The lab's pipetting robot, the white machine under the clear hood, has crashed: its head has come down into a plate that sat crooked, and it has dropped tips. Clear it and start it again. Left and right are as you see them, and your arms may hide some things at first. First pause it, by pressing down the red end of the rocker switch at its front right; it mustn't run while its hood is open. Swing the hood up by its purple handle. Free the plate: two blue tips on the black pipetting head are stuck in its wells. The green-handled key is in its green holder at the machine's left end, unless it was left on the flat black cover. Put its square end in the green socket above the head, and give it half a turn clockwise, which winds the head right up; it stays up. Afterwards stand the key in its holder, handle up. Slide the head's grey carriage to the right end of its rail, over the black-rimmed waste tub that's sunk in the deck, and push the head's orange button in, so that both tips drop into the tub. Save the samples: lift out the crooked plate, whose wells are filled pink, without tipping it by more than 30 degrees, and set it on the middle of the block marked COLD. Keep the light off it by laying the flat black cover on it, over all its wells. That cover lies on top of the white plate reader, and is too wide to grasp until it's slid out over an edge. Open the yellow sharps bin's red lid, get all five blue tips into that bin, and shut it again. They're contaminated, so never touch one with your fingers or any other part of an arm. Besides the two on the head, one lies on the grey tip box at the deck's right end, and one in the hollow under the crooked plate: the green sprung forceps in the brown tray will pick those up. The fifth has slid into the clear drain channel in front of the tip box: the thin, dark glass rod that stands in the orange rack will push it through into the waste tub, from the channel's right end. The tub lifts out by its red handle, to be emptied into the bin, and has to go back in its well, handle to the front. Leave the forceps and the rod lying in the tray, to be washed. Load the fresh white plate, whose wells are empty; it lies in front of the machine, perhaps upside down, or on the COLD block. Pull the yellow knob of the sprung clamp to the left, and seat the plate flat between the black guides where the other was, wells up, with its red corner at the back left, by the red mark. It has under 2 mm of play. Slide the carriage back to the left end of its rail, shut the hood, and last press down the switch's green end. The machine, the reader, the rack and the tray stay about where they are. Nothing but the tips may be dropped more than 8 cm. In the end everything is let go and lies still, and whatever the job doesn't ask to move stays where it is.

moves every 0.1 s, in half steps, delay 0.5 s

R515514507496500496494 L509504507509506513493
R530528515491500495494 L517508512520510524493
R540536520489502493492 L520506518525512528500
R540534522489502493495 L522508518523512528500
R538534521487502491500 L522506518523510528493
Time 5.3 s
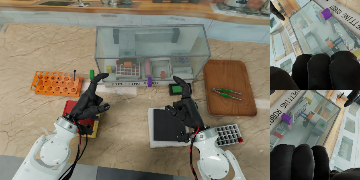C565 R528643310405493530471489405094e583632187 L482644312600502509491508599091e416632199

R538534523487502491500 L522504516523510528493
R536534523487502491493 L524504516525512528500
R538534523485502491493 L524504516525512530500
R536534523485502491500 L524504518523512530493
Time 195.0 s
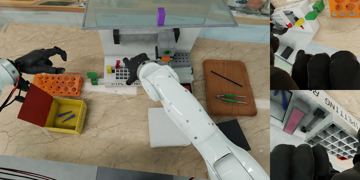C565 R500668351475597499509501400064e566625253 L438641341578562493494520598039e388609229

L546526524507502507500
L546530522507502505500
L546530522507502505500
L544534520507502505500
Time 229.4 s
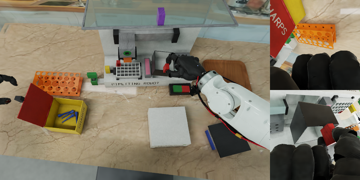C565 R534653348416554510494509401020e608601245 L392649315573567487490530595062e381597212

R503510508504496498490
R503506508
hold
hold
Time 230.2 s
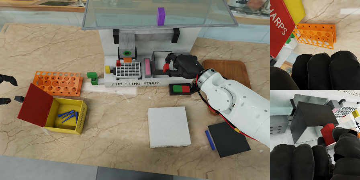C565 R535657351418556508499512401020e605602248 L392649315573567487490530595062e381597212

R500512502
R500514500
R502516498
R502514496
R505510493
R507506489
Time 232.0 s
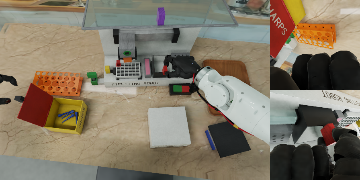C565 R534662351423564502500503400020e604601251 L392649315573567487490530595062e381597212

R500516500
R500514498
R502516498
R500518498
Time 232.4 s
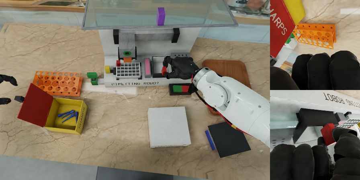C565 R534665352423564502500503400020e602603251 L392649315573567487490530595062e381597212

R500516498
R500516498
R500516498
R500516498
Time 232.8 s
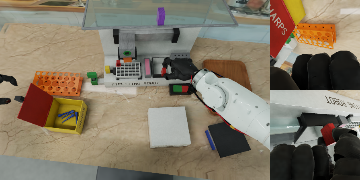C565 R534667352423564502500503400020e601604252 L392649315573567487490530595062e381597212

R500516498
R500518498
R500516498
R500510498
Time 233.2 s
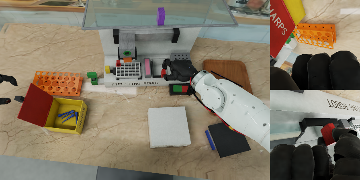C565 R534670352423564502500503400020e600605252 L392649315573567487490530595062e381597212

R500506498
hold
hold
hold
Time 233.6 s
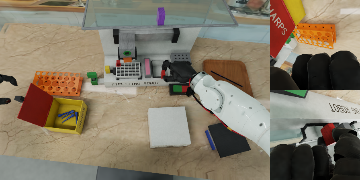C565 R534673352423564502500503400020e599606253 L392649315573567487490530595062e381597212

hold
R500502498498500500514 L504500480496502504500
L508500461493502507500
R500502498500500500515 L511500451493500507500
R500500500500500500507 L509500449494500505500
R500500500500500500523 L509500449494498505500
R500500500500500500521 L509500451493496507500
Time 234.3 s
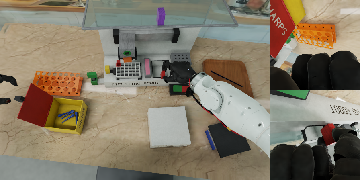C565 R534673352423564502500503400020e598606253 L392649314573567486490531595062e381597210

R516474500500500500509 L513498451495496507500
R532448499 L514496453495496507500
R533454505 L509498469496498504500
R513452489506502499500 L510498475496498504500
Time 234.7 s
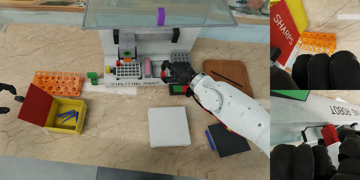C565 R534673352423564502500503400038e599606252 L393649305570569483488534593062e383598203

R497446466506502499500 L513498473494496505500
R494438462506502499500 L515496470494496503500
R493436465508500499509 L520496474492494503500
R488434463510498499509 L524494480488494503500
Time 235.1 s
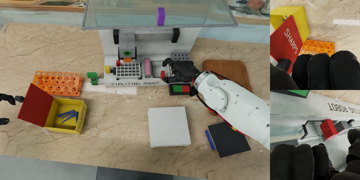C565 R537668351423564501500502400053e602603250 L395648296568572482484538591062e386599193

R488432463510498499500 L528492481488496503500
R495430466510494497500 L517494490
R499428470512490497500 L508498495
R502426474512488497500
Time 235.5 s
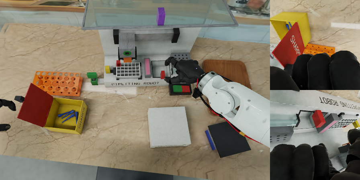C565 R536657344424565504499506400057e610598244 L398648291567572482479542588062e389599188

R506426473509486493500
R510424477507486491500
R512422479507486493500
R509450489506492497500
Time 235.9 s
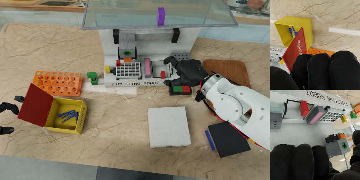C565 R534644336425566505504512401061e616592238 L401647288566572479476546585062e389598186

R509458491506492495500
R509458485503490494500
R511450489505490493500
R511458491504492496500
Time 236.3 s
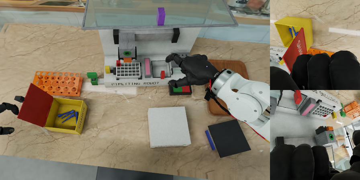C565 R534631330428569500516516403061e620587234 L402647288566572479476546586062e390598186

R508472497
R508478497502498498500
R505478493502496498500
R506476497504496498500
